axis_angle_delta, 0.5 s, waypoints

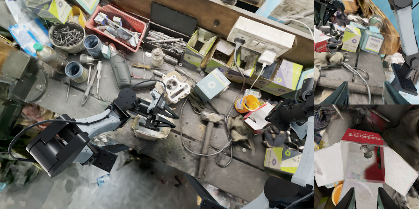R 440 -288 143, 1 4 -100, -95 32 1, 24. L 264 48 190, 3 -100 0, -93 -2 36, 35. Camera 184 74 844, 17 8 -98, 42 -91 0

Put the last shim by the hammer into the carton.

done
